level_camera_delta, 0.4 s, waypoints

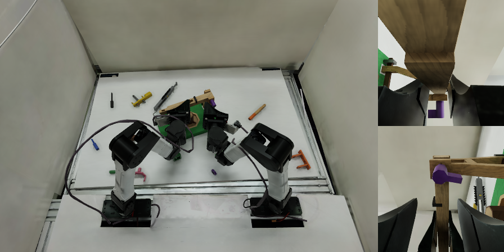R 59 789 581, 10 -4 99, -3 100 4, 56. L -36 797 613, -4 -1 100, -2 -100 -2, 24. Camera 964, -2 85 53, 100 3 0

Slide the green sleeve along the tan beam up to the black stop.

R491506515497505495501 L500499500500499501476
